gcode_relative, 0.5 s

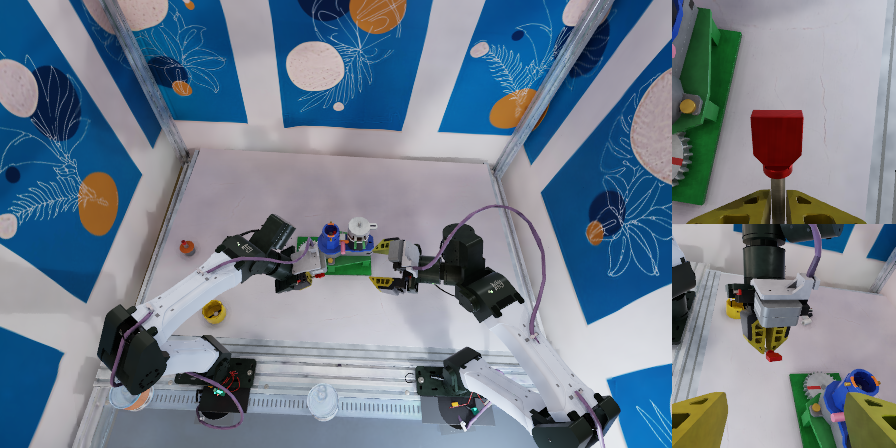R 177 -77 307, 19 93 -32, 97 -13 22, 55. L 201 83 171, 11 -57 -81, -98 -19 0, 5. Camera -165 18 991, 55 0 -84, 4 -100 3

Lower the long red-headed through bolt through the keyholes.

T1 G91 G1 X-0.7 Y-1.0 Z0.9 A0.1 B-0.3 C0.0 S54.4
T2 G91 G1 X-1.9 Y-33.2 Z35.9 A-9.3 B-7.0 C-9.2 S0.0
